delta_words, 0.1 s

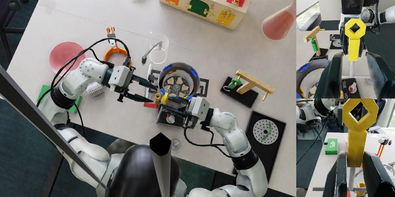R 48 706 132, -94 5 35, 35 -1 94, 16. L 8 679 148, 93 11 -34, -35 1 -94, 29. Camera 936, 0 98 20, 100 0 0

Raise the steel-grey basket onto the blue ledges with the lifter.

R right 1 up 1 away 3 tipaway 0 close 16 L right 0 tipaway 0 open 1
